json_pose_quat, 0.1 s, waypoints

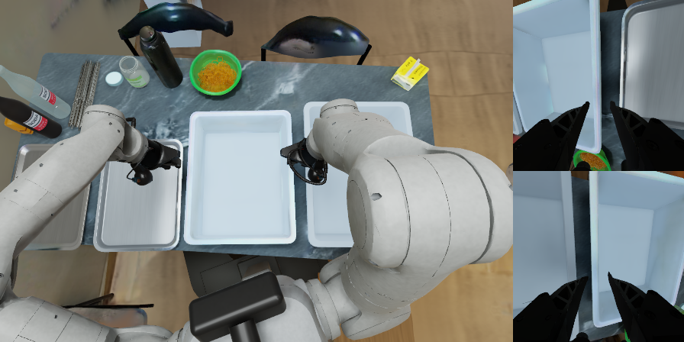R 305 -230 204, 6 20 -98, 32 93 21, 40. L 420 103 204, -9 -27 -96, 32 90 -28, 39. Camera 141 -61 970, 23 -7 -97, -33 -94 -2
{"right": {"position": [0.305, -0.230, 0.204], "rotation": [0.015, 0.162, 0.981, 0.103], "gripper": 0.040}, "left": {"position": [0.420, 0.103, 0.204], "rotation": [0.020, -0.167, -0.976, 0.140], "gripper": 0.039}}

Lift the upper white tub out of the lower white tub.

{"right": {"position": [0.304, -0.231, 0.204], "rotation": [0.012, 0.166, 0.981, 0.099]}, "left": {"position": [0.419, 0.103, 0.202], "rotation": [0.022, -0.164, -0.976, 0.142], "gripper": 0.040}}
